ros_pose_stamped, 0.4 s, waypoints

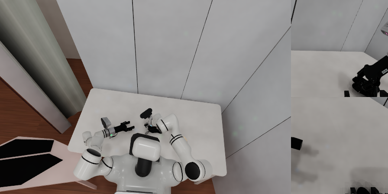R 435 0 32, 36 25 -90, 68 -73 6, 34. L 383 129 94, 51 -81 -30, -71 -59 39, 64. Camera -158 -22 1326, 55 4 -84, 7 -100 0
right_pose: {position: {x: 0.4352, y: -0.0004, z: 0.0316}, orientation: {x: -0.904, y: -0.361, z: -0.221, w: 0.053}}
right_gripper: {position: 0.0339}
left_pose: {position: {x: 0.3826, y: 0.1291, z: 0.0936}, orientation: {x: 0.771, y: -0.234, z: 0.448, w: 0.388}}
left_gripper: {position: 0.0638}

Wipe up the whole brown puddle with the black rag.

right_pose: {position: {x: 0.4328, y: -0.0507, z: 0.0336}, orientation: {x: -0.908, y: -0.353, z: -0.222, w: 0.049}}
right_gripper: {position: 0.0299}
